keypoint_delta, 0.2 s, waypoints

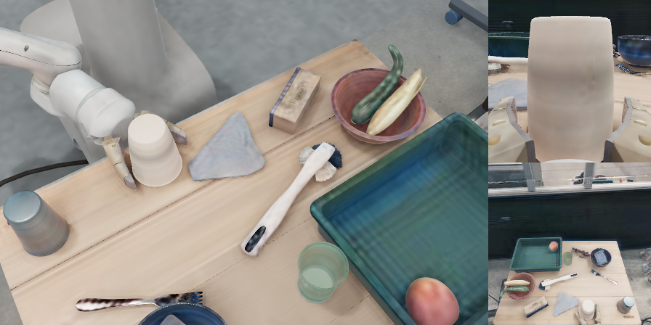R -146 684 449, 75 6 -65, -65 0 -76, 121. Camera 707, 0 84 55, 100 0 0

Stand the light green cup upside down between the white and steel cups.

R498472502503499504497500497
